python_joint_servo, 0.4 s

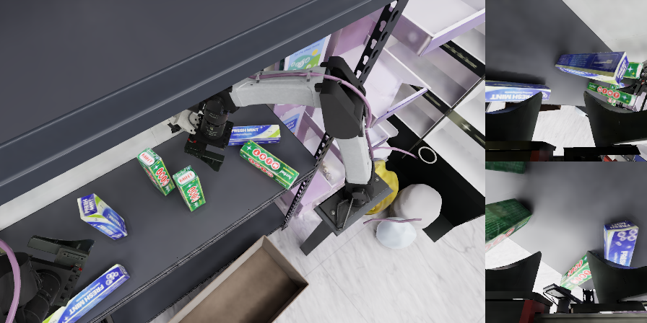R joints 37 116 96 -58 -12 -5, 303 -136 83, 5 28 -96, 68 -71 -18, 85. L joints -34 51 43 -37 -12 -60, 226 256 160, 69 -22 -69, 30 -78 55, 77. Camera -60 40 795, 38 -27 -88, -58 -81 0
right.servo_j([0.642, 2.017, 1.673, -1.014, -0.201, -0.085])
right.gripper.move(0.085)
left.servo_j([-0.589, 0.884, 0.758, -0.647, -0.209, -1.052])
left.gripper.move(0.077)

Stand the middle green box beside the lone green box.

right.servo_j([0.689, 1.874, 1.565, -1.150, -0.038, 0.135])
right.gripper.move(0.086)
left.servo_j([-0.767, 0.871, 0.667, -0.560, -0.470, -0.937])
left.gripper.move(0.078)
